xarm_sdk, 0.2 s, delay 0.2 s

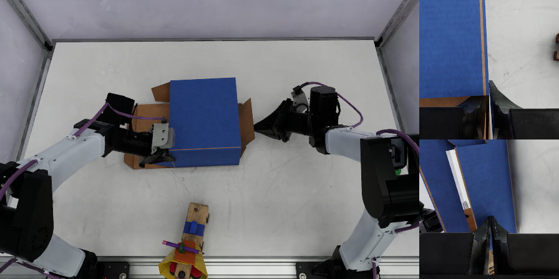R 387 -123 72, 44 78 -45, -16 -42 -89, 0. L 290 105 80, -1 -85 -53, -100 1 0, 3. Camera -25 -3 869, 42 1 -91, 0 -100 -1
right.set_servo_cartesian([386.6, -123.5, 71.9, -116.6, -3.5, -27.7])
right.set_gripper_position(0)
left.set_servo_cartesian([289.7, 105.3, 79.8, 179.6, -58.3, -90.3])
left.set_gripper_position(30)

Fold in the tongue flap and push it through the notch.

right.set_servo_cartesian([371.5, -105.3, 73.4, -117.5, 0.1, -27.0])
left.set_servo_cartesian([287.0, 104.4, 78.8, 177.0, -58.1, -87.9])
left.set_gripper_position(0)
